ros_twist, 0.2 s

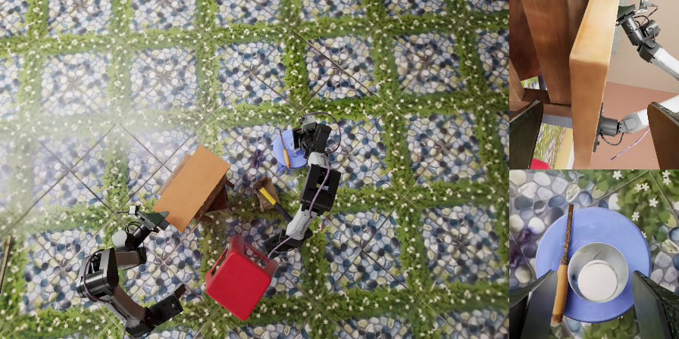R 372 -606 348, 74 -14 -66, -19 -98 -1, 62. L 338 91 380, 39 -91 -16, 12 -12 99, 87. Camera 165 -240 1483, 15 -8 -99, -49 -87 0

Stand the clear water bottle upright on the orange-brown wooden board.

right_twist: {linear: {x: -0.001, y: -0.002, z: -0.001}, angular: {x: -0.01, y: 0.02, z: 0.00}}
right_gripper: {position: 0.022}
left_twist: {linear: {x: 0.000, y: 0.000, z: 0.000}, angular: {x: 0.00, y: 0.00, z: 0.00}}
left_gripper: {position: 0.087}
